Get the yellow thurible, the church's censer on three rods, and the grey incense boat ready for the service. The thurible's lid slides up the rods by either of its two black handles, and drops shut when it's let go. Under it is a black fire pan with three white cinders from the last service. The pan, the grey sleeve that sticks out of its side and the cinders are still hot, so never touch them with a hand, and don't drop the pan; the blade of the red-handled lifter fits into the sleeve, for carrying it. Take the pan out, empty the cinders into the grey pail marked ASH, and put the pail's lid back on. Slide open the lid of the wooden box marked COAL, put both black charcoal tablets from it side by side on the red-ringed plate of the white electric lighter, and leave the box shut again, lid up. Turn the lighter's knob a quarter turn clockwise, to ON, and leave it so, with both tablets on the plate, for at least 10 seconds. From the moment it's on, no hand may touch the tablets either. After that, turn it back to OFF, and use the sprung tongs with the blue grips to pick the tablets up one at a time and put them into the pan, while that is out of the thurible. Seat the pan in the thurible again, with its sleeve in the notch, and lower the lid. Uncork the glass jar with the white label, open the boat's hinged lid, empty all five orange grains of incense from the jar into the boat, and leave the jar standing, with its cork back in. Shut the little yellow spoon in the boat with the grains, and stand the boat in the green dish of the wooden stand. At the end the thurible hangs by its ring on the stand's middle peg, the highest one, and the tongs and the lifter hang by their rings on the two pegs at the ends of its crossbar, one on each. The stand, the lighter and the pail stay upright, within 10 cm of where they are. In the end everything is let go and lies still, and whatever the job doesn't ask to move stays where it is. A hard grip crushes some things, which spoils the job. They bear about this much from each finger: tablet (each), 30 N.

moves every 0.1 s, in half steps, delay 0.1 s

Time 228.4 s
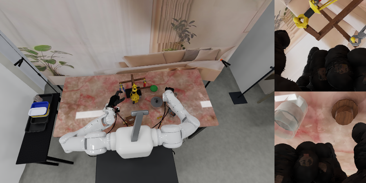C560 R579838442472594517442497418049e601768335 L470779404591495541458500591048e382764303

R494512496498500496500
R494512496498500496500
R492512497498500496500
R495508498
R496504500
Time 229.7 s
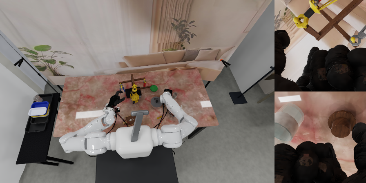C560 R577845441476596516441499419049e597771336 L470779404591495541458500591048e382764303

R499526498
R498512496498500501464
R497502499498500501464
R498502501500500500490
R498502501500498500492
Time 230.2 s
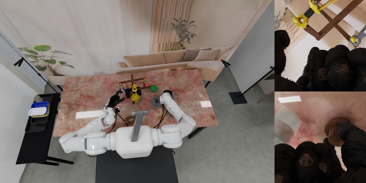C560 R577849441476596516441499419025e596773337 L470779404591495541458500591048e382764303

R499502498500498500492
R499502498498500501492
R501486497
R501472497
R502458504
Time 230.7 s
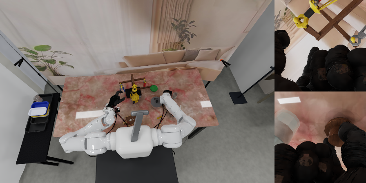C560 R577848440476596514441497419025e596772337 L470779404591495541458500591048e382764303

R503454507
R503468507
R505484506
R504494505
R504494505
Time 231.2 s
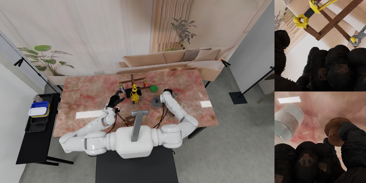C560 R577842440476596515442498419025e599770336 L470779404591495541458500591048e382764303

R503494505
R502494504
R502496504
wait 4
R513466500
R529432501501498502490
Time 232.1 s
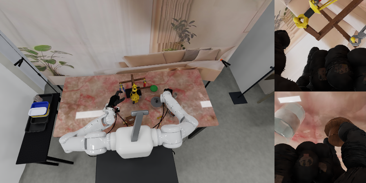C560 R577841441476596515441498419025e600769336 L470779404591495541458500591048e382764303

R549414505
R559420503
R564442496503498501490
R562462495
R557482490
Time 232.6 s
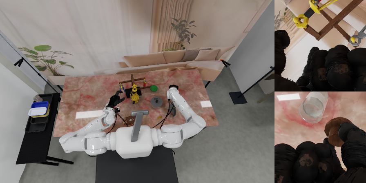C560 R589824441474595516443498418025e609760333 L470779404591495541458500591048e382764303

R534492493
R527506496
R522516496501500502490
R524520495
R520516495
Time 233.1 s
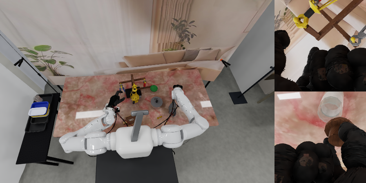C560 R598823441474595517443499418025e612758330 L470779404591495541458500591048e382764303

R516514497
R514512498
R513512496
R513512496
R512512497
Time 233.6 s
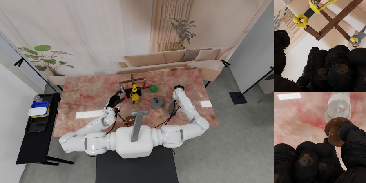C560 R601825440474595517443499418025e612758329 L470779404591495541458500591048e382764303

R507508497
R503504496
R498504496
R499504498
R499504498
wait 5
R499508498501502502490
R498516496
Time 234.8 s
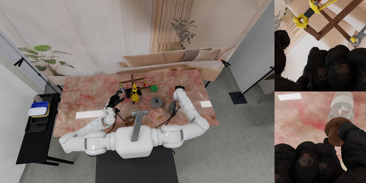C560 R603827440473595517443499418025e612758329 L470779404591495541458500591048e382764303

R501518497
R500516500
R500514500
R499514498
R499514498
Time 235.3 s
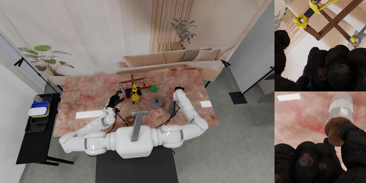C560 R602830440473595517442498418025e611760329 L470779404591495541458500591048e382764303

R500514500
R500508500500502500528
R499504498500502500528
R499504498498500501514
hold
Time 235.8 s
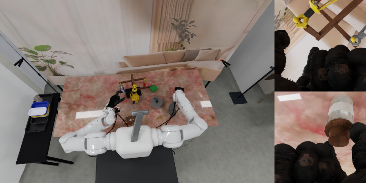C560 R602832440473595518442499419045e610761329 L470779404591495541458500591048e382764303

hold
hold
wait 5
R497470499
R496442495501498502500
R477432484502484504500
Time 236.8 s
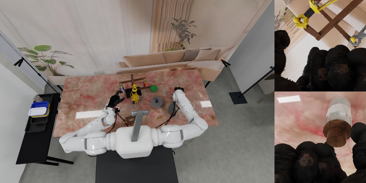C560 R601830439472595516442497419046e611759328 L470779404591495541458500591048e382764303

R461442465499472503500
R453466449497470504492
R457476447497474504492
R460484448496476502500
R457488447499476503496
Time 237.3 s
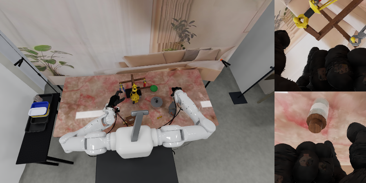C560 R590819430465593509461494408041e619749322 L470779404591495541458500591048e382764303

R457492443499476503500
R457498438497476504500
R476500463498484501500
R477504462498484501500
R465504450499480503500
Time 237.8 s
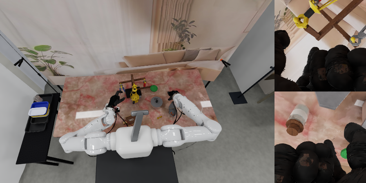C560 R580817419460592501479492403036e623739317 L470779404591495541458500591048e382764303

R459508438499478503500
R477510458498486501500
R479516457496484502490
R467518449500478504490
R463526436497476504500
